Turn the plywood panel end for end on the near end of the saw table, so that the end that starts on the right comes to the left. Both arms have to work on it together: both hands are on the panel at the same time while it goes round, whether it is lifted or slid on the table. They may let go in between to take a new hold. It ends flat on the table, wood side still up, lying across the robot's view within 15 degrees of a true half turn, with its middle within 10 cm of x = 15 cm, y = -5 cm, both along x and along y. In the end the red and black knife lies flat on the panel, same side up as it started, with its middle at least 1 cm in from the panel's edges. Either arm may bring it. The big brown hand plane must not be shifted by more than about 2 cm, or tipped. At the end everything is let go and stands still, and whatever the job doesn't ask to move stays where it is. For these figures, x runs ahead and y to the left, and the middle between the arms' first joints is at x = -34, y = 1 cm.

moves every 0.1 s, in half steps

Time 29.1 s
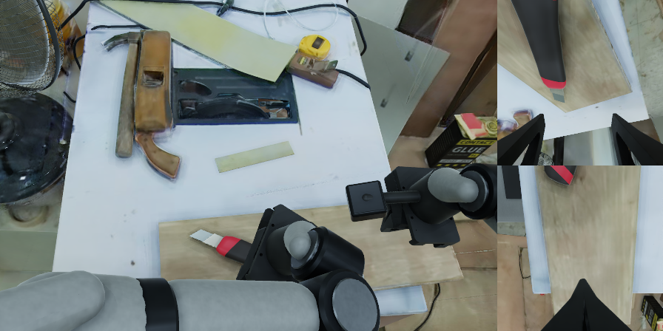C561 R560644300482598499492499600000e611562228 L512647288464593511464497407057e463563245

L500496504
L500496502
L500496502
hold
hold
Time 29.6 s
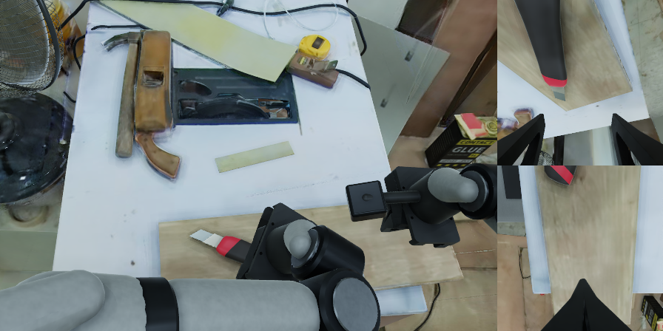C561 R560644300482598499492499600000e611562228 L512647288464593512464498407057e463563245

hold
hold
hold
hold
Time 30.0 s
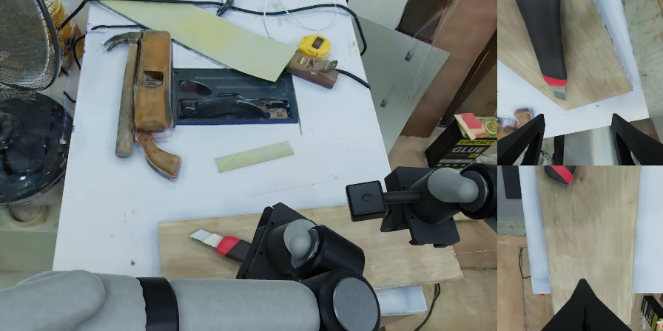C561 R560644300482598499492499600000e611562228 L511647288464592512464498407057e463563245

hold
hold
hold
hold
